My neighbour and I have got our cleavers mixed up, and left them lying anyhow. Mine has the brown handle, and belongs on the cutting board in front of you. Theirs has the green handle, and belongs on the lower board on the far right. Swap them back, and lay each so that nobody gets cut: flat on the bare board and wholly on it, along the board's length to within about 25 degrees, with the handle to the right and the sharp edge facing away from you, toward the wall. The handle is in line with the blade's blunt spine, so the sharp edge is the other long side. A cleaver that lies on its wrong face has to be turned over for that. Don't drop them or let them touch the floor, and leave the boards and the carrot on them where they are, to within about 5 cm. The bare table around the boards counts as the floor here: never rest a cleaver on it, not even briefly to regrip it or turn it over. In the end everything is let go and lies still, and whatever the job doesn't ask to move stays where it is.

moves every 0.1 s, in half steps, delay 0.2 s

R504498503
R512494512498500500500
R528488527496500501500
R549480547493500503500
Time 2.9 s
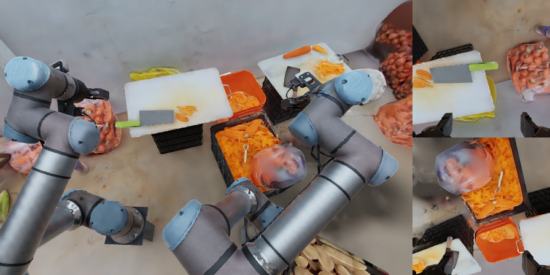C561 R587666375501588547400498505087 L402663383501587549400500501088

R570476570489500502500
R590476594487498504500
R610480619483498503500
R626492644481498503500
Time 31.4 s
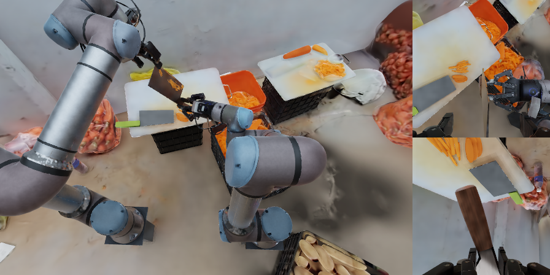C561 R475699406415528545456511411031 L456646404537593501584467458088

L502506500
L504508501
L504510501
L504508501
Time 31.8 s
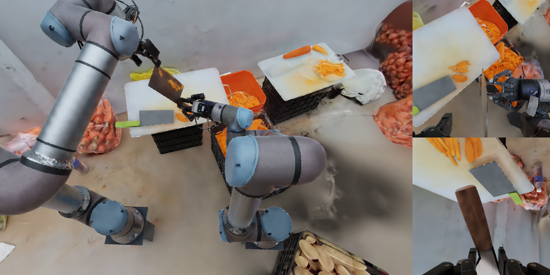C561 R475699406415528545456511411031 L455645404537593501584467457088

L502506498
hold
hold
hold
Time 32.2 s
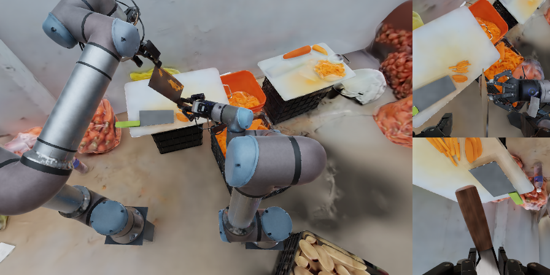C561 R475699406415528545456511411031 L456646404537593501584467458088

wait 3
R499502504
R501506520499502496490
R501514545497504491490
R502524573494506487490
R502536602491508480490
R502546626490508474490
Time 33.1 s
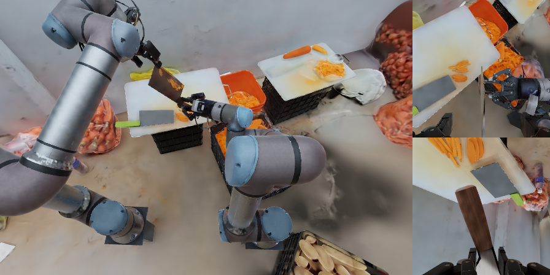C561 R475700409416530546456511411031 L456646404537593501584467457088

R500558646487508467490
R500568660484508461490
R499578666483508455490
R501586666480506448490
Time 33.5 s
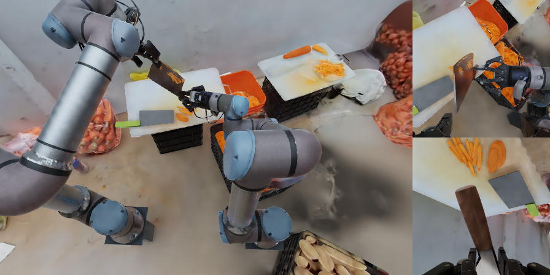C561 R476706424422541547454512412031 L456646404537593501584467457088

R502592662479502444490
R502594650477498440490
R504594636476494435490
R505590618474490433490
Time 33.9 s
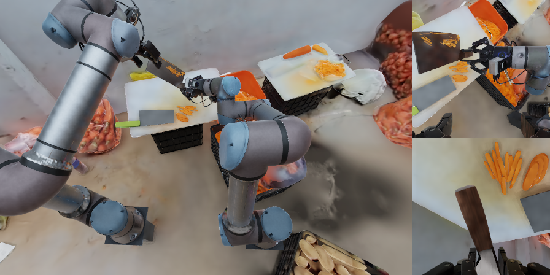C561 R476716445434561544454514412031 L456646404537593501584467458088

R508584601475484431490
R511576581475480431490
R516566563473476431490
R519556546474474433490
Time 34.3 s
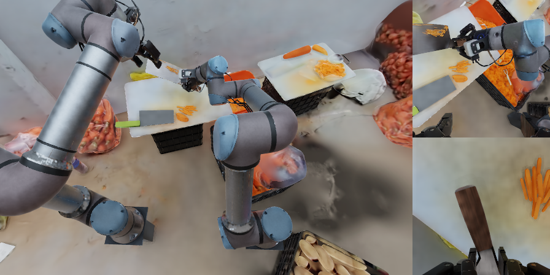C561 R477727459452581534463516409031 L456646404537593501584467457088

R519544532474472435490
R521534518475472441490
R521524509476472445490
R520516501479474452490
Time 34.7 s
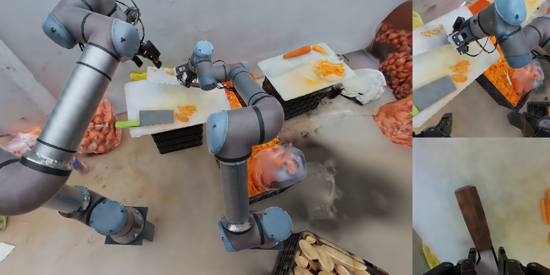C561 R479734465474594520477515404031 L456646404537593501584467458088

R518508499482476461490
R515504496485480467490
R511502496490486476490
R507500497492490485490
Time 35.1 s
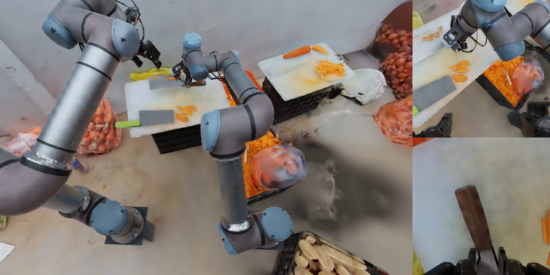C561 R482736465491599510490509401031 L456646404537593501584467458088

R504500499495494491490
hold
hold
hold
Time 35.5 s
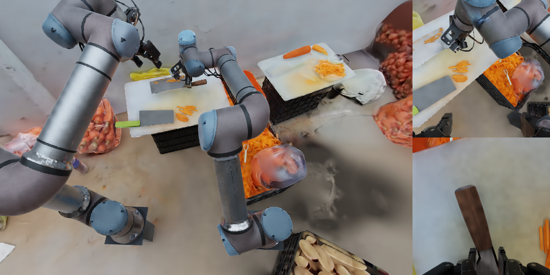C561 R482736464497600507494507400031 L456646404537593501584467458088

hold
hold
hold
hold
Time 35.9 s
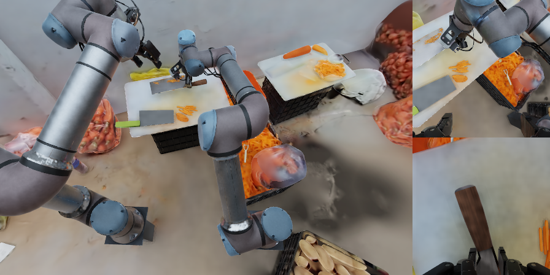C561 R482736464498600507495506400031 L456646404537593501584467458088

R500512500
R500524500
R500532500
R500542498
R500546500
R500544500
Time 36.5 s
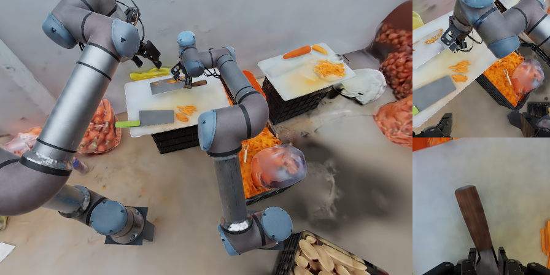C561 R482738465498600507495507400031 L456646404537593501584467458088

R500542500
R500538500
R500532498
R500528498
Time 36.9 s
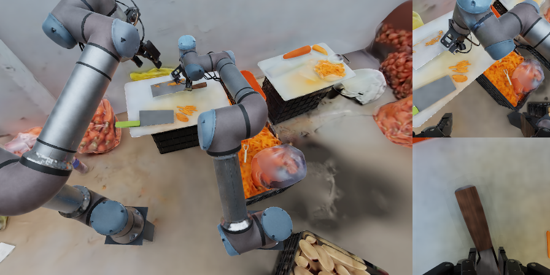C561 R482743465498600507495507400031 L456646404537593501584467458088

R500522498
R500516498
R500510498
R500506500
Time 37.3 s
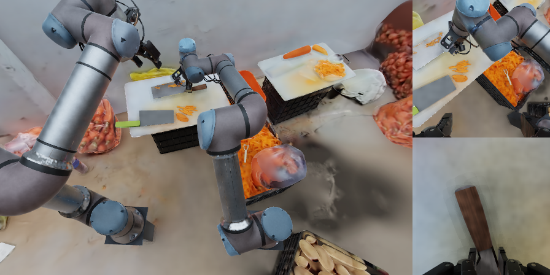C561 R482746464498600507495507400031 L456646404537593501584467458088

R500504500500500500534
R500502500500500500534
R500500500500500500534
R500500500500500500534
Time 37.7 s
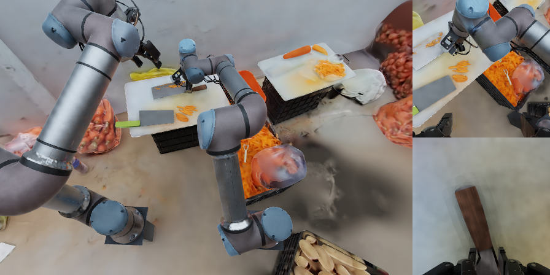C561 R482747464498600507495507400031 L456646404537593501584467458088

R500498498500500500526
R500498498500500500512
R500468498
R500440498
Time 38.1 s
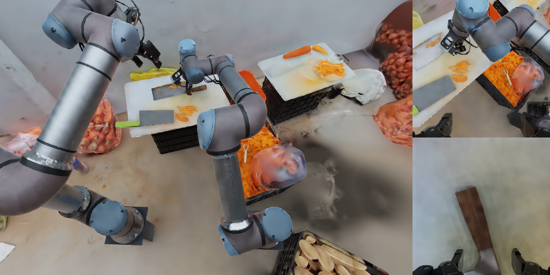C561 R482747464498600507495507400064 L456646404537593501584467458088

R500410498
R500386500
R500408500
R500432500
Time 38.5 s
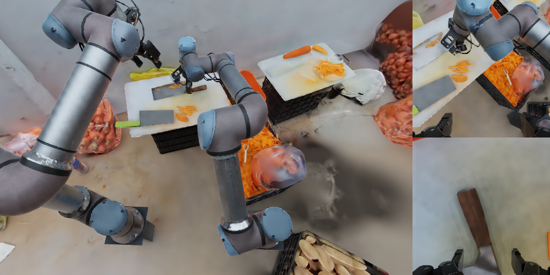C561 R483742464498600506495506400064 L456646404537593501584467458088

R500458500
R500476500
R500484500
R500490500
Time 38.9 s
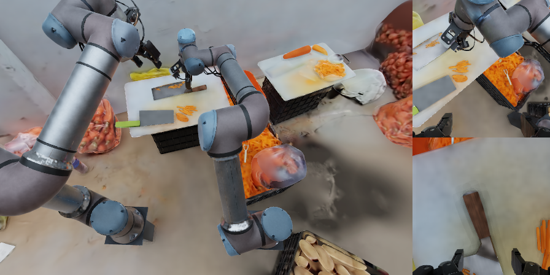C561 R483733464498600506495506400064 L456646404537593501584467458088

R500496500
hold
hold
hold
